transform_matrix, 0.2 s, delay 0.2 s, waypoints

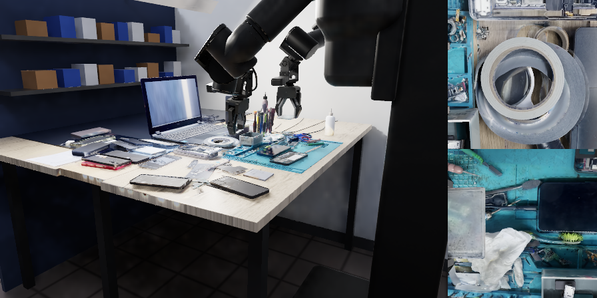R 269 -247 121, -1 0 -100, 100 -1 -1, 63. L 378 -13 92, 13 -18 -98, -3 -98 17, 51. Camera -266 1089 352, 52 -82 -26, -84 -54 0
right matrix: 0.008 1.000 -0.006 0.269 1.000 -0.008 0.001 -0.247 0.001 -0.006 -1.000 0.121; gripper: 0.063
left matrix: 0.991 -0.028 0.132 0.378 -0.004 -0.984 -0.177 -0.013 0.134 0.175 -0.975 0.092; gripper: 0.051

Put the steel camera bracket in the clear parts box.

right matrix: -0.004 1.000 0.001 0.269 1.000 0.004 0.006 -0.247 0.006 0.001 -1.000 0.121; gripper: 0.059
left matrix: 0.993 -0.025 0.115 0.371 -0.002 -0.981 -0.195 -0.089 0.118 0.193 -0.974 0.088; gripper: 0.041
